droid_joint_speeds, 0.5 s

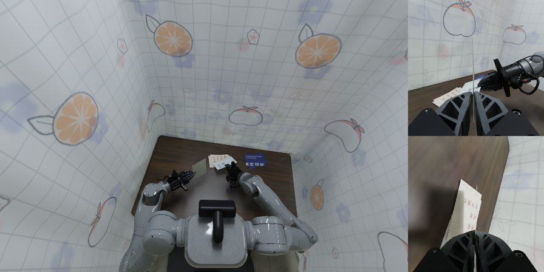R joints -89 -41 61 -118 -41 5 29, 445 -103 84, 68 51 -52, 49 21 85, 1. L joints 119 -61 -103 -126 -33 19 -48, 342 107 192, 56 -82 -13, -80 -57 18, 1. Camera -98 48 1220, 56 0 -83, 3 -100 1

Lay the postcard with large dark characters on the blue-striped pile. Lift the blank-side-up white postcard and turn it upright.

[0.20, -0.15, -0.11, 0.22, -0.02, -0.10, 0.07, 1.00, -0.22, 0.11, 0.06, 0.05, 0.10, 0.02, -0.08, 1.00]
